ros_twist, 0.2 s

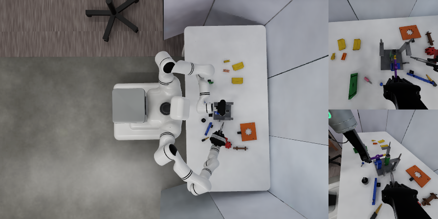R 363 -154 85, 34 54 -77, 91 -40 12, 13. L 311 -4 87, 27 -2 -96, -5 -100 0, 6. Camera -17 -50 2007, 0 3 -100, 100 -2 0

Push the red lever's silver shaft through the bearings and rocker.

right_twist: {linear: {x: -0.026, y: 0.020, z: -0.007}, angular: {x: 0.17, y: -0.30, z: 1.08}}
right_gripper: {position: 0.000}
left_twist: {linear: {x: -0.002, y: 0.000, z: -0.026}, angular: {x: 0.00, y: 0.00, z: 0.00}}
left_gripper: {position: 0.000}
